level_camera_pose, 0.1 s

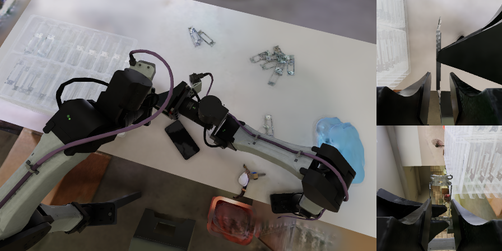R -107 526 218, -85 3 52, 2 100 -2, 29. L -130 522 187, 14 79 59, 96 3 -27, 27. Camera 788, 0 97 26, 100 0 0
R473632304415503552502600498029 L468630297514579559596503473027

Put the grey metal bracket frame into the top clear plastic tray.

R473632304415503552502600498000 L467629297517579560596501471028
